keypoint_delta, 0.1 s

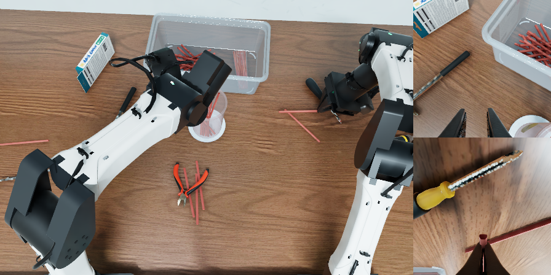R 297 814 441, -39 92 -4, 6 -2 -100, 3. L -96 679 411, -38 69 62, 88 7 47, 17. Camera 858, 0 91 40, 100 0 0

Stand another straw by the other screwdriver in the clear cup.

R479426497521505520523509529 L440491497530528478516515497
